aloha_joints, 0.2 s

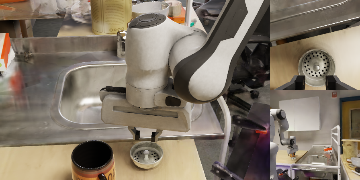R joints 4 1 27 -153 -1 154 149, 358 220 237, 0 0 -100, -95 -32 0, 28. Camera 95 757 751, 40 -74 -54, -88 -48 0
[0.072, 0.024, 0.474, -2.663, -0.015, 2.683, 2.592, 0.36]

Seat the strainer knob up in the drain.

[0.072, 0.030, 0.473, -2.665, -0.022, 2.690, 2.600, 0.38]
